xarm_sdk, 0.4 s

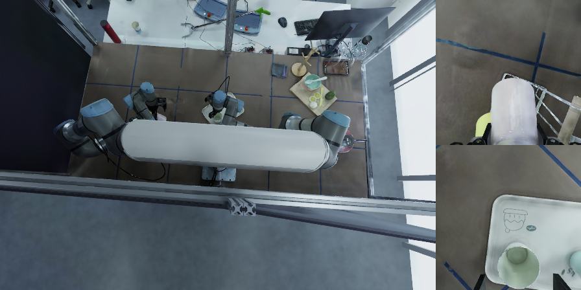R 365 48 144, 0 5 -100, 72 -69 -4, 87. L 304 500 155, -29 7 -95, -94 -22 27, 59. Camera -145 16 1581, 18 1 -98, 6 -100 1
right.set_servo_cartesian([364.6, 47.8, 143.8, -178.0, -2.2, 46.1])
right.set_gripper_position(847)
left.set_servo_cartesian([304.2, 499.6, 155.1, 164.3, 7.6, -78.9])
left.set_gripper_position(575)

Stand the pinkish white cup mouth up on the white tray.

right.set_servo_cartesian([376.5, 76.1, 248.9, -170.0, -16.6, 55.7])
right.set_gripper_position(850)
left.set_servo_cartesian([320.0, 521.9, 255.0, 164.3, 7.4, -78.8])
left.set_gripper_position(185)
